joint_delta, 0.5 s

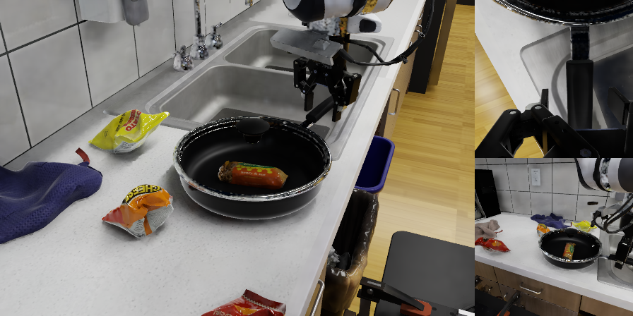R joints -45 16 -4 -122 1 138 60, 377 -432 189, -1 0 -100, 93 -36 0, 66. Camera 191 455 626, 33 -79 -52, -92 -39 0

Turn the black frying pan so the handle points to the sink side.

R497500504500500500498496
